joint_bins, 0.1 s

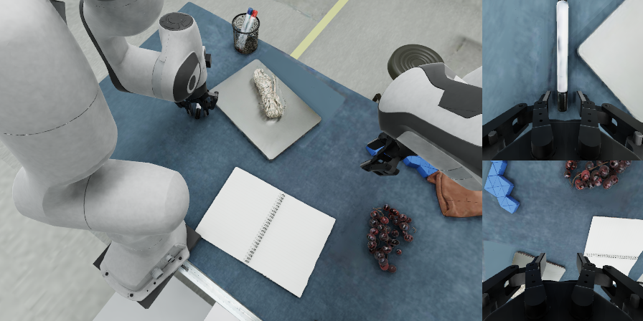R joints 22 -14 -3 -151 22 137 38, 386 -71 210, -4 27 -96, -99 -16 0, 46. L joints 28 13 -4 -158 5 171 -56, 349 400 20, 0 0 -100, 51 -86 0, 36. Camera 0 -6 802, 34 24 -91, 57 -82 -1

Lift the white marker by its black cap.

128 128 128 128 128 128 128 137 128 128 128 128 128 128 128 1
